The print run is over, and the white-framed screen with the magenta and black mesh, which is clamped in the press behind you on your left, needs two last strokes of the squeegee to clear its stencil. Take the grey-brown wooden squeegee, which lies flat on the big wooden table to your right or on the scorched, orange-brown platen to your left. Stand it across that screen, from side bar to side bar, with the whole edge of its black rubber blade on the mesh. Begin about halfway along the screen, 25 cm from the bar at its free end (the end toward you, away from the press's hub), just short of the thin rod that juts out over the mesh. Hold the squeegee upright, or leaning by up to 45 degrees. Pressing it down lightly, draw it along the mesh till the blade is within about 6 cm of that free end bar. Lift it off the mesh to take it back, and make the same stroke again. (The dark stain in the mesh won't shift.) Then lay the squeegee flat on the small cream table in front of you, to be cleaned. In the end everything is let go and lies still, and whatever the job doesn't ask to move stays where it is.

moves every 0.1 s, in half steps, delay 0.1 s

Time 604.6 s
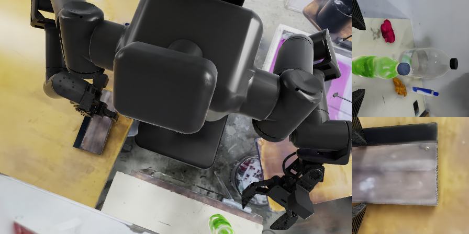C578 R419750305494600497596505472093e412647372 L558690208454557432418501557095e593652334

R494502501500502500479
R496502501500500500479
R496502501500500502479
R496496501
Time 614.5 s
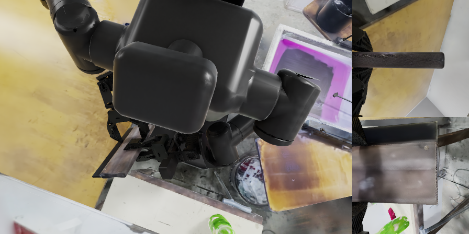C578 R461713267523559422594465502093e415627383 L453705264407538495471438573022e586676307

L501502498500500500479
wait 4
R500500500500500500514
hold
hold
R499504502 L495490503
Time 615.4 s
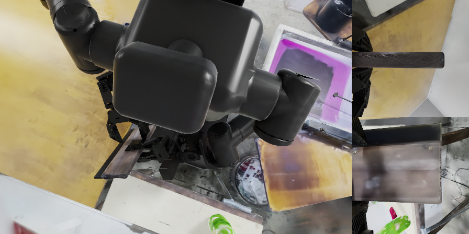C578 R462712267524558422593464502094e415627383 L454707263408539494469439573022e586676306

R499504502 L493488506
R499504502 L495490503
R494496510 L496494501
R492490518
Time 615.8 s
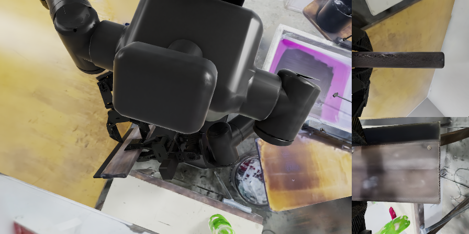C578 R461712267523558422594465502094e415626383 L454706264408538495470438573022e586676306

R495486524
R496486526
R496486526
R496486526
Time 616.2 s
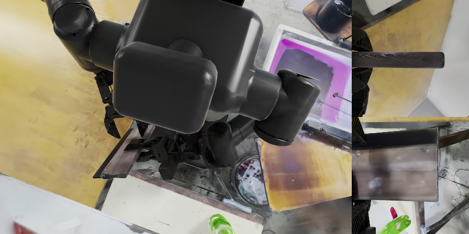C578 R460710271523558422593465502094e414621384 L454705263408538494470438573022e586676306

R498492517
R500498508
hold
hold
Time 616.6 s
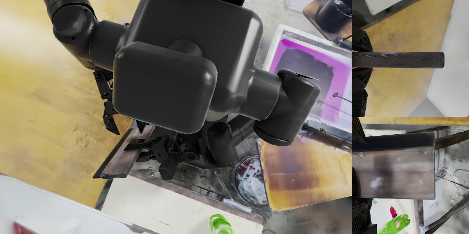C578 R459708274523559422593465501094e414616385 L454705263408538494470438573022e587675307

hold
L530502497498496499490
L560504494495494497490
L575514495497494495490
L575514495497494495490
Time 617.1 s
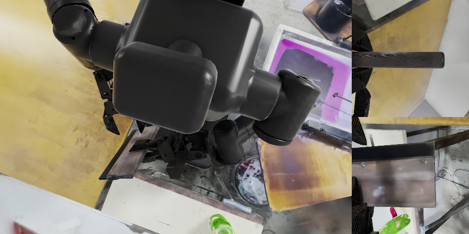C578 R459708274523558422593465502094e414616385 L462705262408538491468440573022e594670309

L577510494497492495490
L575512497496492493490
L575514497496494493490
L577512496494494493490
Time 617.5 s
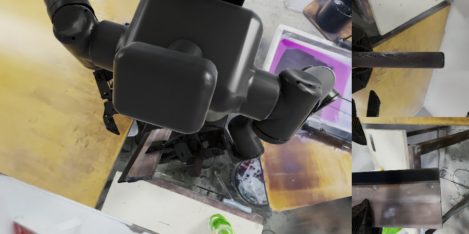C578 R459708274523558422593465502094e414616385 L476706261410540485462443573022e606659313

L577512494494492491490
L575510497496494491490
L577508494496494491490
L574510493496492491490
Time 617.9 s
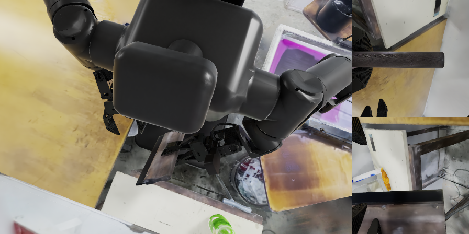C578 R459708274524558422593465502094e414616385 L491707258413543478456448573022e614646316

L576510499496494491490
L579508502495494489490
L577508502497494486490
L574506507497494488490
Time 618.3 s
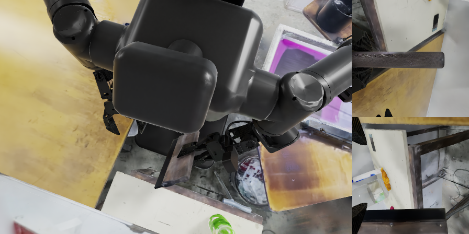C578 R459708274523558422593465502094e414616385 L505707257417548472449453572022e618631320

L576502509497494488490
L577506511499494488490
L576504517501496485490
L577502521501496485490
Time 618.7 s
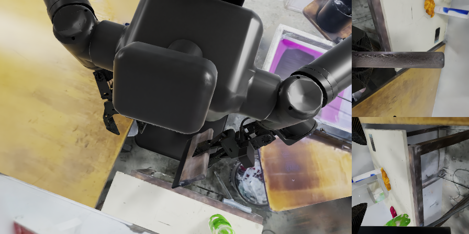C578 R459708274523558422593465502094e414616385 L519707259422553468443458570022e619616325

L575500521501496485490
L574500526501496485490
L573498530503496485490
L571500532505496485490
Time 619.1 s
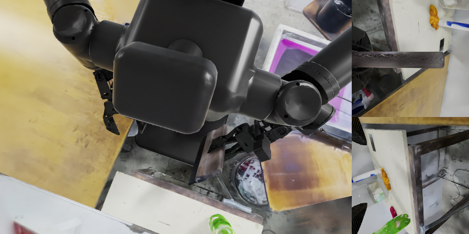C578 R459708274523558422593465502094e414616385 L533705263427559465437463568022e615601329

L570498537505496485490
L569496541507496484490
L567496542507498484490
L565494542507498484490
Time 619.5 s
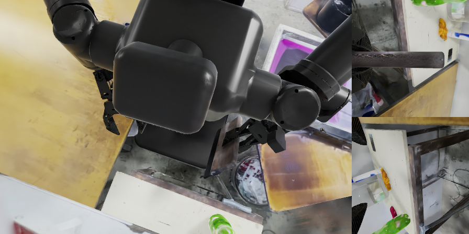C578 R459708274524558422593465502094e414616385 L546703269434567465432466565022e609586331

L566494546508498484490
L565494548508498484490e479430474
L563492549508498484490e485432464
L562492555512498483490
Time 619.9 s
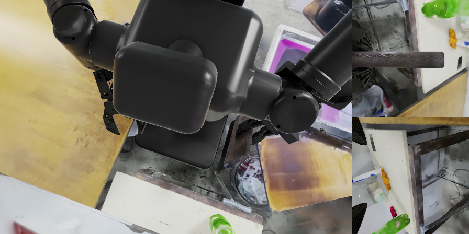C578 R459708274524558422593465502094e414616385 L557701277442574466427470562022e603573329

L562492553512498483490
L562492553510498483490
L562492555510496483490e490452457
L560494554510496483490e500456449
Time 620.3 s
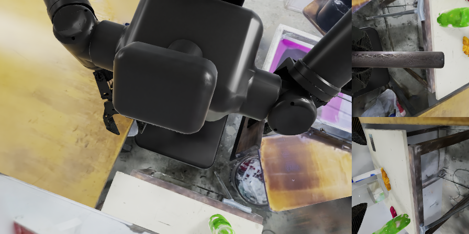C578 R459708274524558422593465502094e414616385 L569699286452582469422476557022e598563324

L555494561513498485490
L559494560513496485490
L561494558513496485490e496474464
L558496556510496483490e505478462
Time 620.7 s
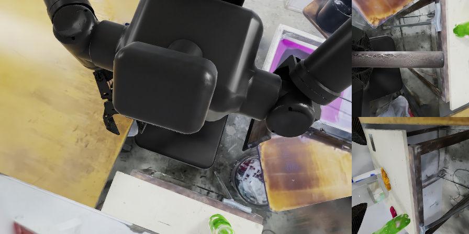C578 R459708274524558422593465502094e414616385 L580697296461588473417480553022e596557319

L557498560510496483490
L555500561511496485490
L559502558511496485490e506494482
L561504558510496483490e513498478
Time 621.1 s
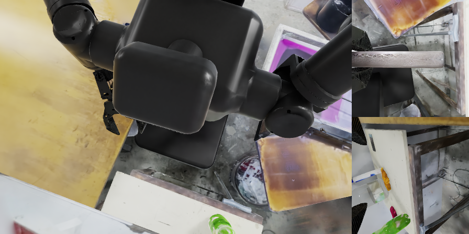C578 R459708274524558422593465502094e414616385 L590697305472593477413486548022e595555315

L555504559511498485490
L555506557509498486490
L558510556507496484490
L560510556507496484490e518512498
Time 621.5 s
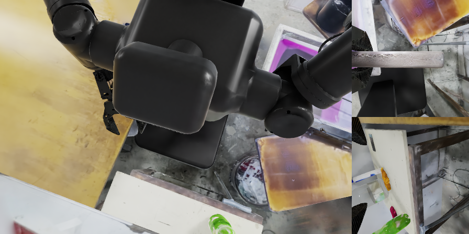C578 R459708274524558422593465502094e414616385 L601699316482596481411492544022e597555314

L558514554507498484490e523514494
L556516557509498486490
L556516555507498486490
L558516552507498486490
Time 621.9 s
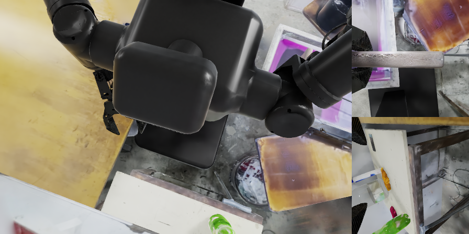C578 R459708274524558422593465502094e414616385 L610701324491598484409498542022e599558316

L560518554507498484490
L559516552507498484490
L559514552505498485490e515522511
L562514553504498483490e517524510
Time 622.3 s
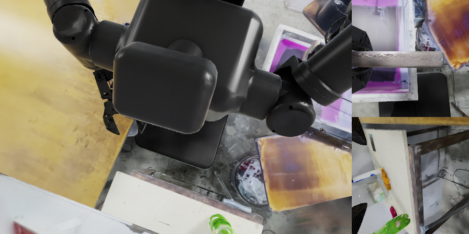C578 R459708274524558422593465502094e414616385 L622705334503599487408508539022e600562321

L558514554507498484490
L561514549507498484490
L566516546506500482490
L566516544504498481490
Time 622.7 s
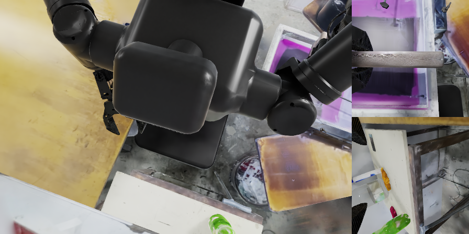C578 R459708273524558422593465502094e414616385 L634708343513599490409516537022e602568325

L566524526500498482490
L566532511500500482490e520540514
L564534499498502484490e524540507
L539522501500502492490
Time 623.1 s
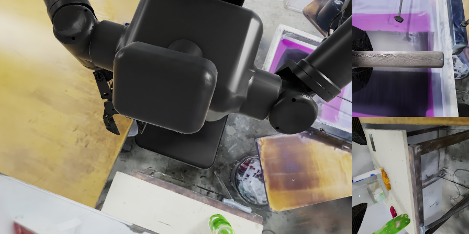C578 R459708273524558422593465502094e414616385 L645715345524596489410527536022e604574329

L533516500500502492490
L536516498500502490490
L536516496500502492490
L532512495501502494490
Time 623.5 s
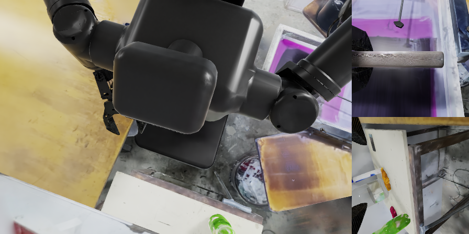C578 R459708273524558422593465502094e414616385 L649718344528595488411531535022e605578330

L528508497501502494490
L527506500501502494490
L525504500501502494490
L523502501501502494490
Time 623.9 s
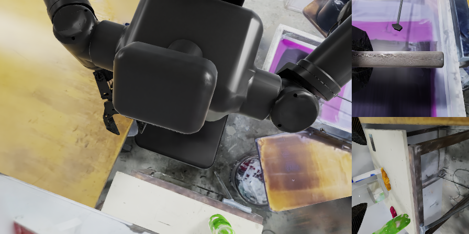C578 R459708273524558422593465502094e414616385 L652721343530594486412533534022e606581331

L521502501501502494490
L521500503503502495490
L521500503
L519500502501502496490
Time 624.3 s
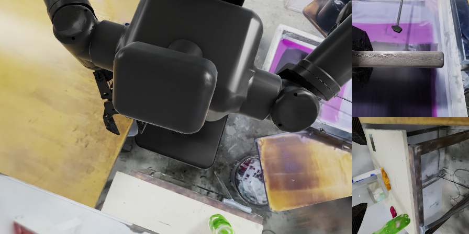C578 R459708273524558422593465502094e414616385 L654722342531594486413534534022e607583332

L515498503
L514496505
L512494507
L512494507
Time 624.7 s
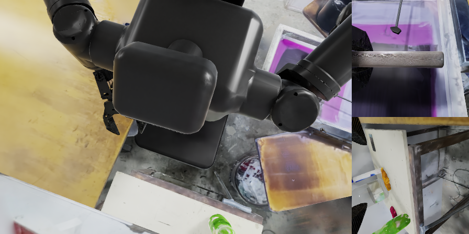C578 R459708273524558422593465502094e414616385 L655723342532594486413535534022e607583332

L509494504
L507496504
L505498503
hold
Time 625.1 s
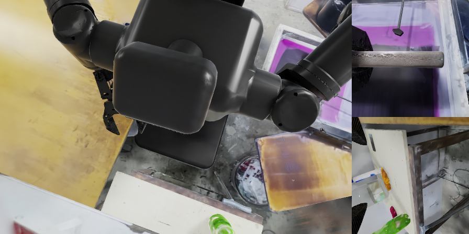C578 R459708273524558422593465502094e414616385 L656722343533593486413536535022e607583332

hold
hold
L503510495495500487490
L507522494489500472490
L494532493487498472490
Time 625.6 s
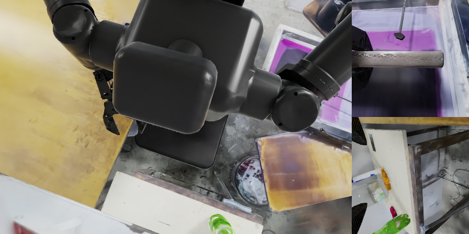C578 R459708273524558422593465502094e414616385 L658723343543589483419547535022e606586334

L492532492489498480490
L496524491491500488490e502532510
L497520497494500493490e514524497
L498518500
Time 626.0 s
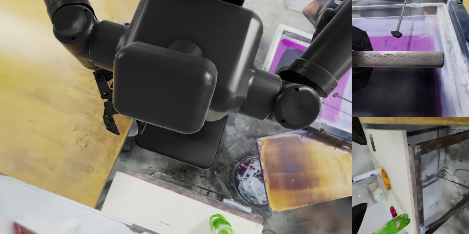C578 R459708273524558422593465502094e414616385 L658727342553582478425558532022e604592338

L495516497
L499510496
L498510499
L498510500
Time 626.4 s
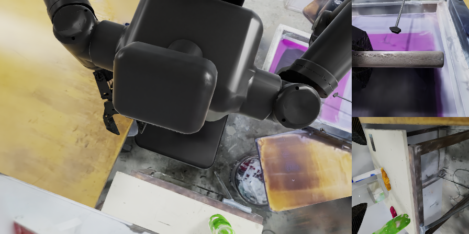C578 R459708273524558422593465502094e414616385 L657729341553582478425558531022e605594338

L494512501e512510491
L492514500e514510490
L489512498
L489512498
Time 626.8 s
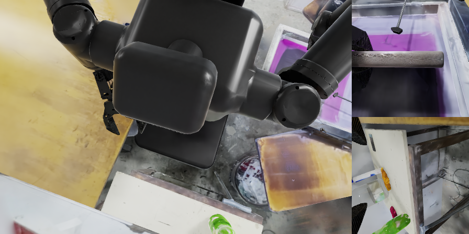C578 R459708273524558422593465502094e414616385 L658730342555581478425559531022e606595337

L489512498
L489512498
L489512496
L489512496
L489512498
L489512498
L489512496
L489512496
L489512498
L489512498
L489512496
L482508500
L472506504
L459506510
L452506515
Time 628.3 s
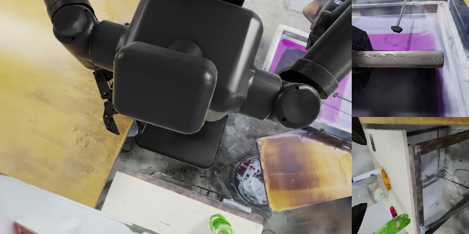C578 R459708273524558422593465502094e414616385 L656730342555581478426559531022e606595338

L445506519
L440506522
L434506524e495500503
L432506524e499502502
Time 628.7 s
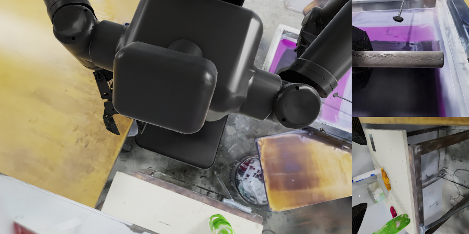C578 R459708273524558422593465502094e414616385 L647730346554581478425559531022e603594340

L430508525
L430508525
L428506525
L427508523e496508507
